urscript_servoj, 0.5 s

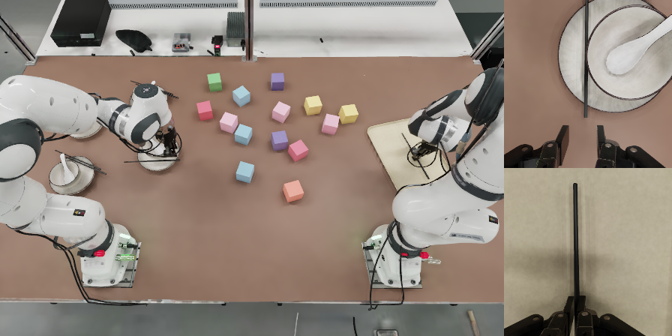R joints -17 14 -10 -151 13 165 -53, 371 -725 19, 0 1 -100, 26 -97 -1, 6. L joints -7 -5 -27 -154 -3 150 -124, 349 306 111, 0 0 -100, 100 5 0, 32. Camera -242 -7 1119, 45 0 -89, 0 -100 0
servoj([-0.2892, 0.2503, -0.1683, -2.6378, 0.2302, 2.8809, -0.9234]) # right
rq_move(238) # right
servoj([-0.1179, -0.0811, -0.4684, -2.6840, -0.0511, 2.6171, -2.1619]) # left
rq_move(161) # left

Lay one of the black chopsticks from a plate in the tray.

servoj([-0.2827, 0.2340, -0.1774, -2.6414, 0.2185, 2.8681, -0.9145]) # right
rq_move(248) # right
servoj([-0.1099, 0.1005, -0.4578, -2.6647, 0.1549, 2.7578, -2.3311]) # left
rq_move(159) # left
